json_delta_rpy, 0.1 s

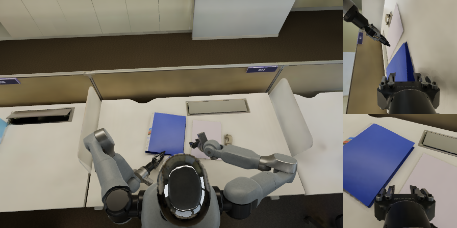R 452 -141 53, 53 22 -82, 39 -92 0, 44. L 371 64 41, 69 -63 -36, -31 20 -93, 52. Camera -108 33 1344, 52 -2 -85, -5 -100 0

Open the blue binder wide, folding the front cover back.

{"right": {"position": {"x": -0.4, "y": 0.3, "z": -0.4}}, "left": {"position": {"x": 6.5, "y": -4.5, "z": -0.1}}}
